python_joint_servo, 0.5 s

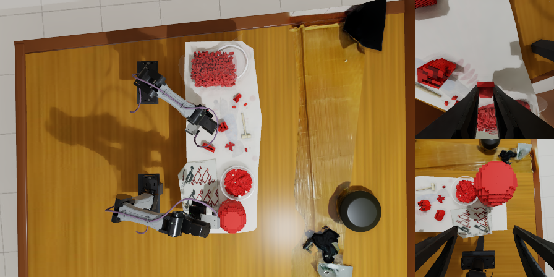R joints -13 75 90 -77 -5 -10, 281 -322 293, 46 -1 -89, -2 -100 0, 90. L joints -37 100 66 -55 -7 84, 259 108 64, 8 8 -99, -86 50 -3, 23. Camera 351 1 1996, -4 0 -100, 100 -1 -4
right.servo_j([-0.220, 1.313, 1.563, -1.353, -0.088, -0.180])
right.gripper.move(0.090)
left.servo_j([-0.639, 1.750, 1.148, -0.951, -0.122, 1.458])
left.gripper.move(0.023)

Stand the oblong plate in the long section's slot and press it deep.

left.servo_j([-0.492, 1.815, 1.354, -1.087, 0.345, 1.553])
left.gripper.move(0.000)
